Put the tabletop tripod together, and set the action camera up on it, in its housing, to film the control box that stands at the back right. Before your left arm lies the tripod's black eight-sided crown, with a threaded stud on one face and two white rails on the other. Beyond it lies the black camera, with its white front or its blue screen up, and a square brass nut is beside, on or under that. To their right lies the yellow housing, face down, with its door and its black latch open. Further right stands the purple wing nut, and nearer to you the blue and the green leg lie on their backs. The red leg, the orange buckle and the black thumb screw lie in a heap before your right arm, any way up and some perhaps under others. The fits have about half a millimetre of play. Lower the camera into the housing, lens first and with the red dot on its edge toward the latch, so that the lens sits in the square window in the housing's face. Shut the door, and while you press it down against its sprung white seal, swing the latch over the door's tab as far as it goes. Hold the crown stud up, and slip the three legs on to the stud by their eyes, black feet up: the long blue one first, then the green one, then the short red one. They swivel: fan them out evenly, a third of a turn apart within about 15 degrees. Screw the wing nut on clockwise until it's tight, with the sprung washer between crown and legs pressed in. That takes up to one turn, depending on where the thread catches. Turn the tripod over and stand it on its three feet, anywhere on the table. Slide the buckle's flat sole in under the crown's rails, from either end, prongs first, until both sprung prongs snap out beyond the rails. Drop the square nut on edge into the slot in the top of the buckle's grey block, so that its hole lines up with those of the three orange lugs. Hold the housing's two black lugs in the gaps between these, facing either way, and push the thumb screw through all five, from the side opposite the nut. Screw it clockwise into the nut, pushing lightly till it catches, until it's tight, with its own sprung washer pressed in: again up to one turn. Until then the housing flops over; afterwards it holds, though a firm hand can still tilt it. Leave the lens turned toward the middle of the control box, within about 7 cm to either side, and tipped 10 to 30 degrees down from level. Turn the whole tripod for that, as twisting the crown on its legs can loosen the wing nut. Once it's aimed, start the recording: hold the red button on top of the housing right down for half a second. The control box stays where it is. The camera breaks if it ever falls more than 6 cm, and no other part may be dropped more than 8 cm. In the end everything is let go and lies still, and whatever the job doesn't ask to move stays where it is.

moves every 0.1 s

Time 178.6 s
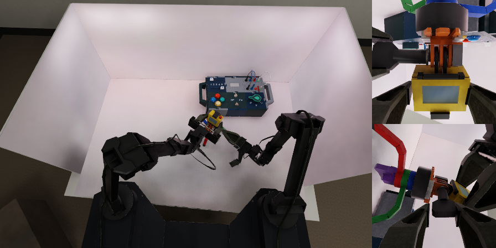C565 R538696331422498563484404477029 L529687343558533574421500562060

R497500502486500511490
R496500503472500521490
R495500503463500528490
R496499502458499532490
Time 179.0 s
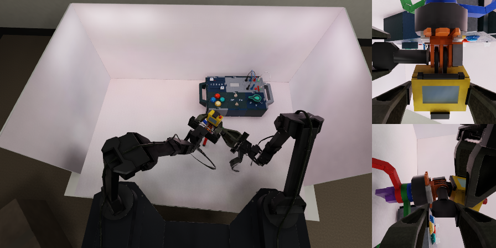C565 R537696332423499563514402515029 L529687343558533574421500561060

R497499502456499533490 L502499499
R497499501455499534490 L502499499
R497498502456499534490
R497498503456499534490 L502499499
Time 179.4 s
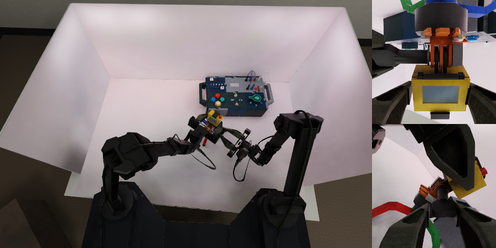C565 R537696332423499563552442563029 L529687343558533575421500561060

R498498503457499533490
R498498503457499533490
R498497503457499533490
R498497504457499533490
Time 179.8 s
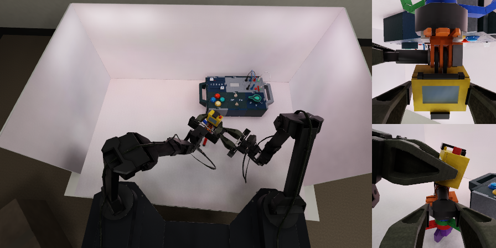C565 R537697332422499563562513577029 L529687343558533575421500561060

R498497504457500533490
R498498504456500533490
R498498504457500533490
R498498504457500533490
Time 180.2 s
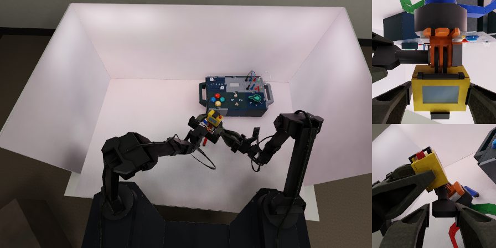C565 R537697332422499562539577550029 L529687343558533575421500561060

R499498505457500533490
R498498505457500533490
R498498505457500533490
R499499505457500533490
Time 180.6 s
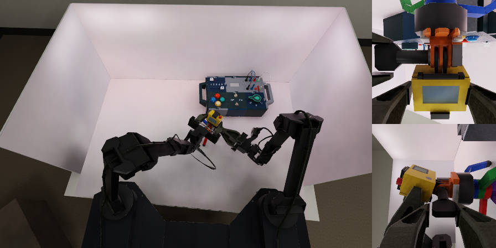C565 R537696332422499562495600496029 L529687343558533575421500561060

R498499505457500533490
R498500505458500533490
R498500504458499533490
R498500504467499525490
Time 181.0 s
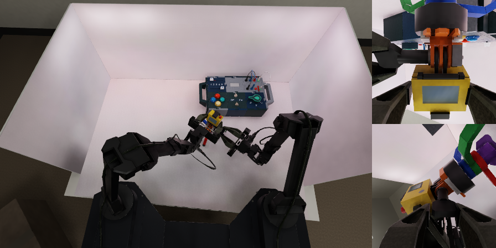C565 R536696332422498562455571446029 L529687343558533574421500561060

R498500504476500518490
R498501504488500509490
R498500504497500503490
R498500504
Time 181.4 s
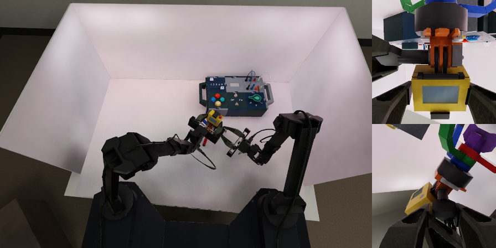C565 R536696332422498563447556436029 L529687343558533574421500561060

R498501504
R498501504
R498501504
R498501503
R498501503
R498501503
R498501503
R498501503
R498501503
R498501503
R498501503501500499520
R498501503500500499520
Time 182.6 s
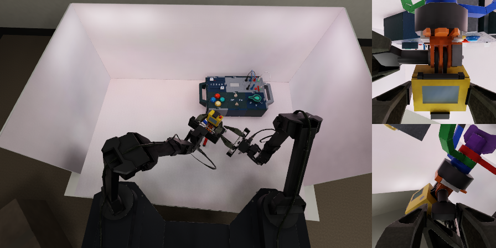C565 R536697333422498563447556436040 L529687342558533574421501561060

R498500503501500499514
R499499502 L497501502
L496500504
L496500504
L496501504
R501499500507500495500 L496501503
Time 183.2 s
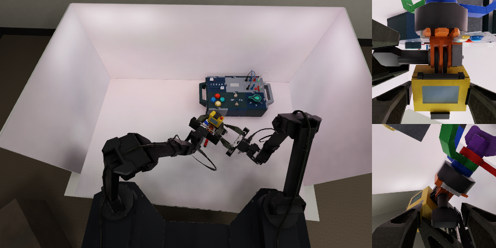C565 R536697333422499563448558437048 L530687342559533574422500562060

R501499499513500491500 L497500503
R502499499525500482500 L497500503
R503499499534500475500 L498499502
R503500499539501471500 L498500502
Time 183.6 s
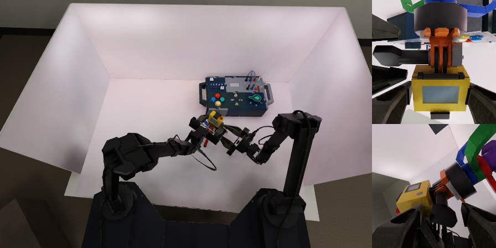C565 R536697333421498562468587462048 L530687342559533574422500562060

R504500499540501470500 L497501502
R505500499540501469500 L497501502
R505499499540501469500 L497500502
R505499498540501470500
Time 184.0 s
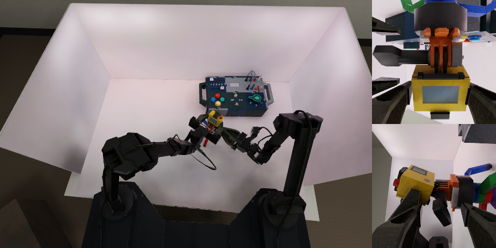C565 R536697333421499562508599512048 L530687342558533574421500562060

R505498498540501470500
R505498498531501477500
R504497498522501484500
R503497498511501492500
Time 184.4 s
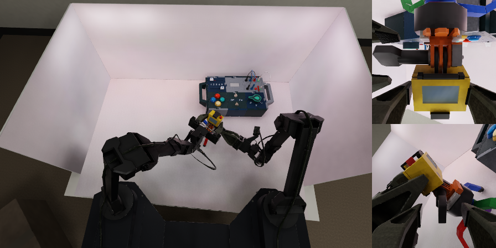C565 R537697332421499562535582546048 L529687343558533574421500562060

R503497498504501498500
R503497498
R502498499
R502499499
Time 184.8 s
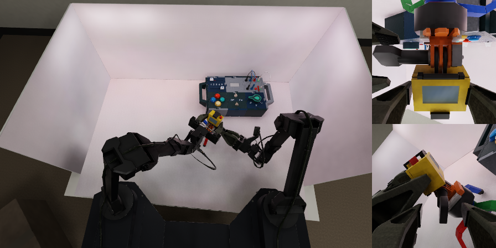C565 R537696332421498562536580548048 L529687343558533574421500562060

R502499499
R502499499
R502499500
hold
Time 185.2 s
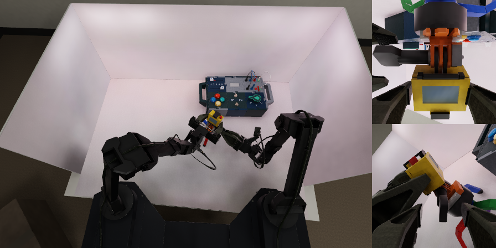C565 R537696332422498562536580547048 L529687343558533574421500562060

hold
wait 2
R499499501498499500500
R499499502497499501500
R499500502496499502500
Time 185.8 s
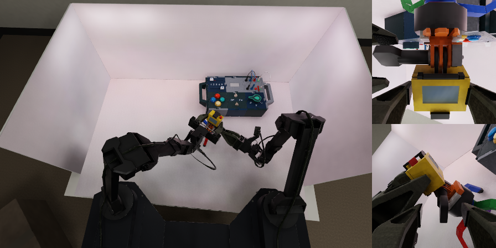C565 R537696332421499562535582546048 L529687343558533574421500562060

R499500503496499502500
R499500502497499501500
R499499502
R499500502
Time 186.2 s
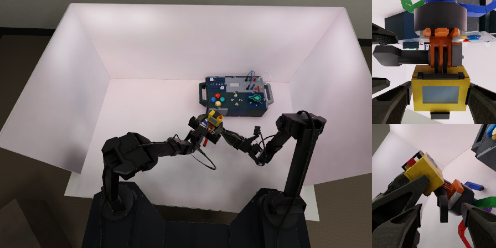C565 R537696332421500561534584543048 L529687343558533574421500562060

hold
hold
hold
hold
hold
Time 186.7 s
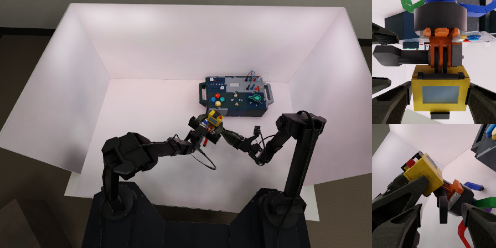C565 R537696332421500561534584543048 L529687343558533574421500562060

R500500501500499500460
R500500500500499500460
R500500500500500500466
R500499500500500500485
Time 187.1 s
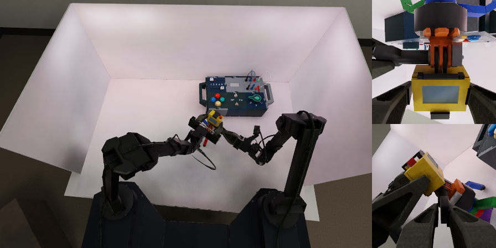C565 R537696332420500560533584544008 L529687343558533574421500562060

R501500501500501500493
R501500501500501500493
R501500501500501500493
R501500501492501506493
R501500501484501512493
R501500500471501521493
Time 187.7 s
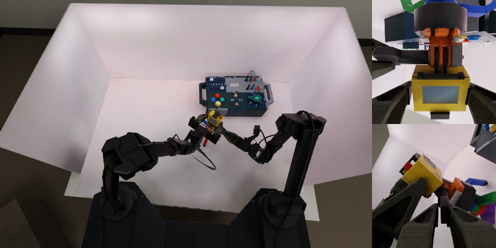C565 R537696332420500560524592531008 L529687343558533574421500562060

R501500500461500529493
R501500501465501526493
R501500501473501520493
R501501501485500511492
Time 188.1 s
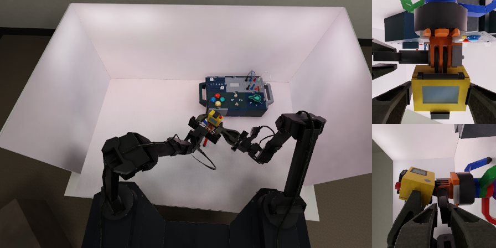C565 R536696332420500560496600495010 L529687343558533574421500562060

R501501500493500505491
R501501501497500503491
R501501500497500502491
R501501501497500502491
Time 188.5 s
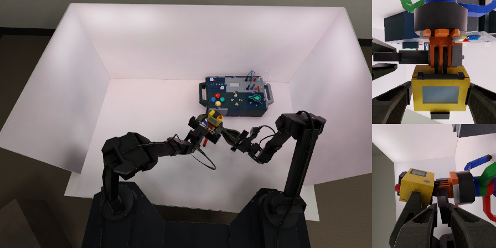C565 R536696332420500560494600492011 L529687343558533574421500562060

R501501500497500502491
hold
R502502500
R501501500
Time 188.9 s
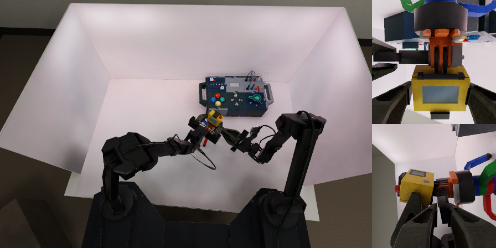C565 R536696332420500560492599491011 L529687343558533574421500562060

hold
hold
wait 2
R501501500500501500537
R501501500500501500537
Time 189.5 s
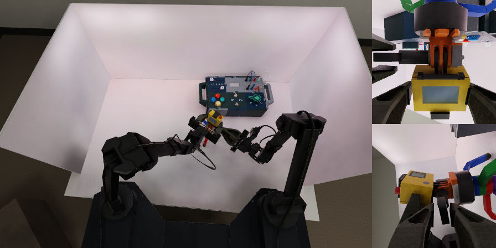C565 R537696333421499561491599489028 L529687343558533574421500562060

R504501496501500499527
R506500491502499499508
R515497490504498495500
R522493490507496492500
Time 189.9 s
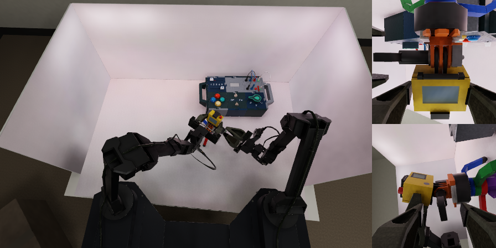C565 R542696331421500561493599491046 L529687343558533574421500562060

R521483498514492483500
R516475507521489475500
R506471511526485470500
R499470513529483468500
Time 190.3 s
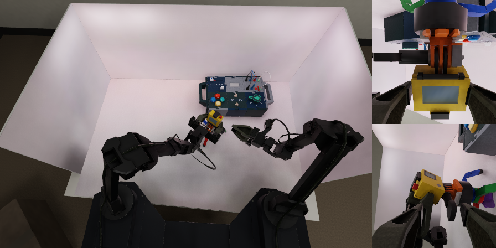C565 R548689333416512553521597512046 L529687343558533574421500562060

R493470513530482467500
R489469512530482467500
R485469512530482467460
R482468512531482467460
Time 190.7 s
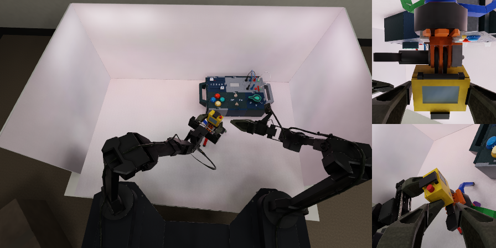C565 R546680337415532542550573546022 L529687343558533574421500562060

R479470513530483469469
R477471514529484472489
R476483513522488480500
R476493512515493488500
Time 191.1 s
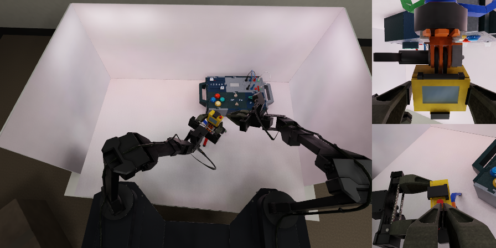C565 R540675341421547539559540570000 L529687343558533574421500562060

R480498509509496494500
R483500507505498498500
R489500505503498499500
R492498504503498500500
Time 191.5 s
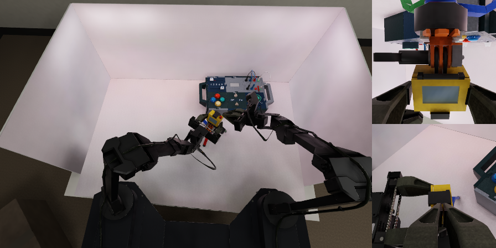C565 R537676342422548540559536572000 L529687343558533574421500562060

R494496504503499500500
R494496504
R494496503503498500500
R494496503503498500500
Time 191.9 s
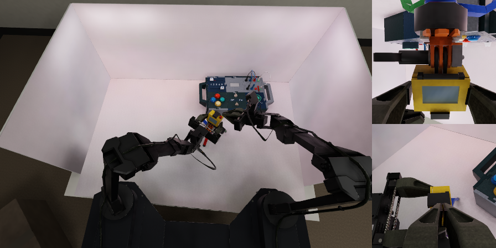C565 R536675343422547540559535573000 L529687343558533574421500562060

R494498501
R496498501
R499499501
hold
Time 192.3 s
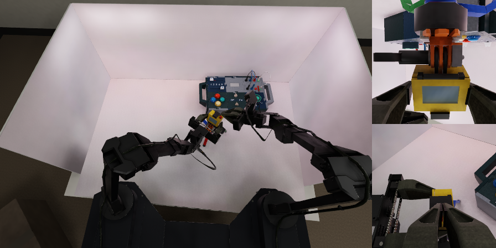C565 R535675343421547540558534574000 L529687343558533574421500562060

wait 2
R500501500
R499503499499500500500
R499506498
R498507497498499500500
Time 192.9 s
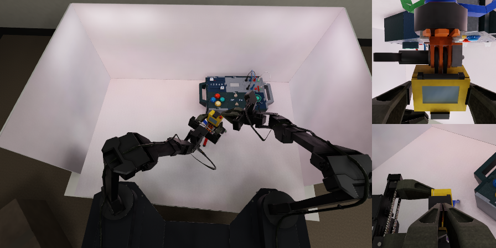C565 R535675343421547540558534574000 L529687343558533574421500562060

R498506497
R497506496
R497507495
R497508495
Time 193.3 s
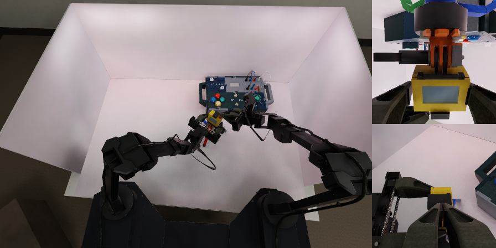C565 R534677343421547540557534574000 L529687343558533574421500562060

R497509494
R498508493
R499507494
R499506494
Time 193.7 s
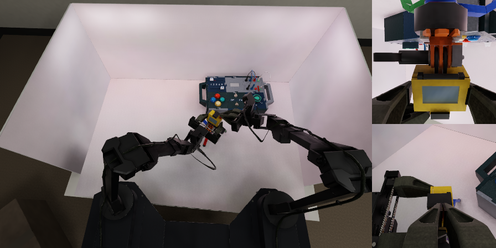C565 R534678343421546540557534575000 L529687343558533574421500562060

R499505494
R499505494
R500505494
R500505494
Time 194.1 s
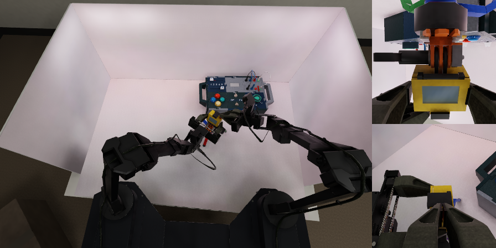C565 R534678343421547540557534574000 L529687343558533574421500562060

R499504495
R500503497
R499502498
R499502498
R499502497
R499502498
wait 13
R500498500
R501494501
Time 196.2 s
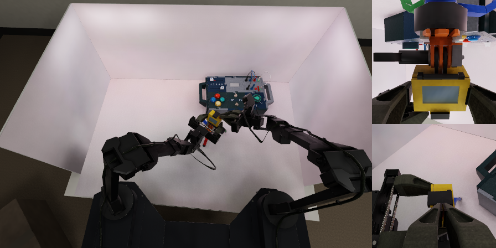C565 R534679342421547539558535574000 L529687343558533574421500562060

R505485502501500500500
R509477503
R519466501503501500500 L500500500500500500514
R528458499504502500500 L500500500500500500509
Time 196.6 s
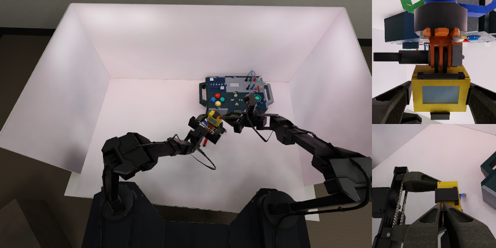C565 R536674339421549536556536575000 L529687343558533574421500562064

R535453498505503501500 L501499500500500500507
R537454495504503501500
R530462496503503501500 L500499499
R524470498503503501500 L499498498
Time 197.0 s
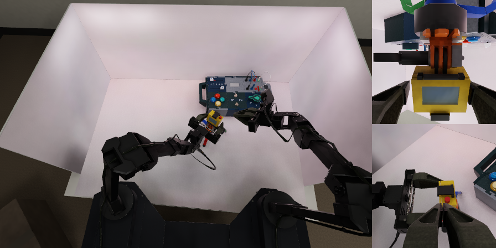C565 R546663336421549537557535574000 L529687343558534574421500562068

R514478502503502501500 L495495492
R510484505503502501500 L490492485
R507486507504503501500 L487486480
R507486508504503501500 L486482478
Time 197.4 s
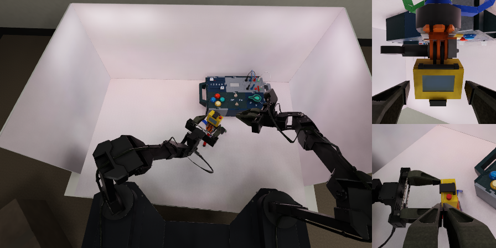C565 R547662334421549536556535575000 L525684338558534574421500561068

R507487508503503501500 L488471481
R507488509503503501500 L490463484
R505490508503503501500 L493466489
R503492505502502501500 L495474491
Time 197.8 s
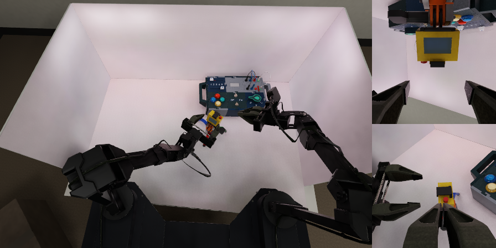C565 R548659336421547539557534574000 L522672334558533575421500562068

R501496503 L497488494
R501498502 L499497496
L501502498
L501502498
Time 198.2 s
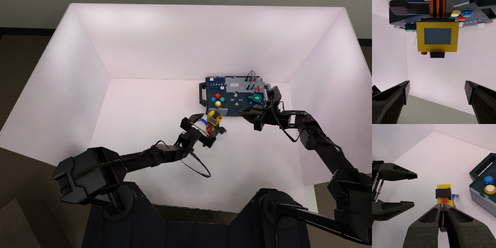C565 R549659336421547540558534574000 L521669333558533575421500561068

L501502498
L501501498
L500502499
hold
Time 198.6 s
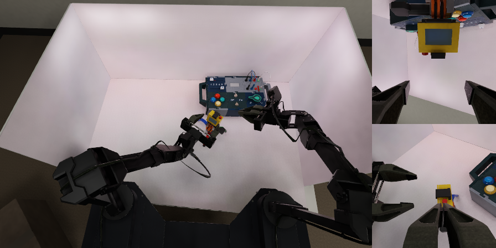C565 R549659336421547540558534574000 L521669332558533574421500562068

hold
hold
hold
hold
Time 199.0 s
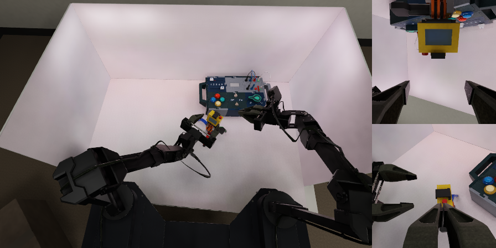C565 R549659336421547540558534574000 L521669332558533574421500562068

hold
hold
hold
hold
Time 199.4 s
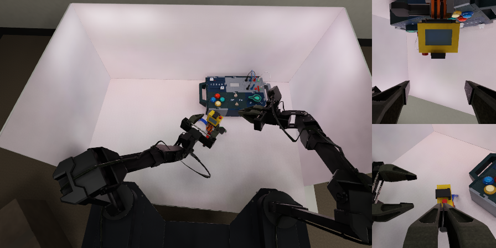C565 R549659336421547540558534574000 L521669332558533574421500562068

hold
hold
hold
hold
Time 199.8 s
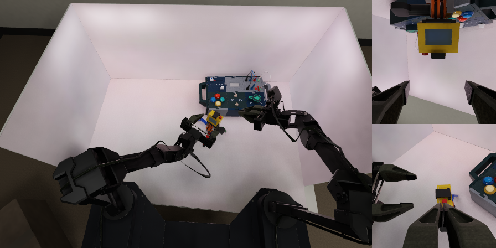C565 R549659336421547540558534574000 L521669332558533574421500562068

done
